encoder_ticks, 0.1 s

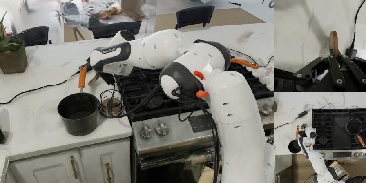R joints -10 30 -9 -95 34 157 47, 775 -245 72, 58 -2 -82, 82 -2 58, 10. Camera 83 480 757, 41 -66 -62, -85 -53 1
1935,2391,1942,973,2432,3834,2587,10

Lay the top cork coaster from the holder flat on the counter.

1936,2387,1942,966,2432,3832,2588,0
